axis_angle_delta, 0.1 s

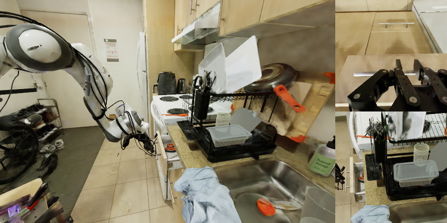R 647 11 -86, 36 -28 -89, 61 79 0, 27. Camera 203 -505 432, 71 61 -35, 66 -75 1

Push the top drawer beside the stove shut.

position: 5.7 -3.4 -0.6; rotation: -0.50 -0.73 0.46 2.2; gripper: 2.8
